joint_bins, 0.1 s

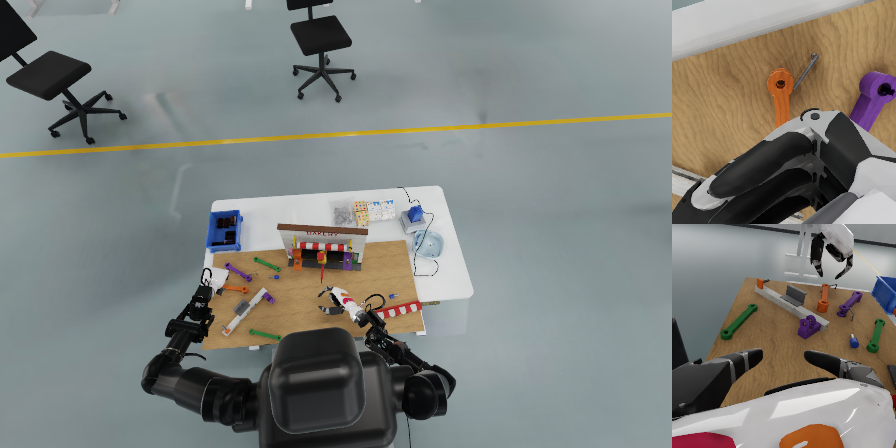R joints 5 -11 42 95 -94 -10 -11, 317 32 151, -5 95 -29, 99 8 12, 33, tips -25 117 189, -27 170 196, -32 130 140, -50 131 137, -69 135 136. L joints -23 44 -42 -68 124 -5 6, 415 430 80, 2 1 -100, 98 -20 2, 33, tips 25 120 190, 26 173 195, 33 132 138, 50 134 137, 68 137 134. Camera 8 -25 1314, 49 -1 -87, -2 -100 0

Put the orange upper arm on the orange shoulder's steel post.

128 128 128 128 128 128 128 81 128 128 128 128 128 128 128 128 128 128 128 128 128 128 128 128 125 129 135 130 132 125 81 128 128 128 128 128 128 128 128 128 128 128 128 128 128 128
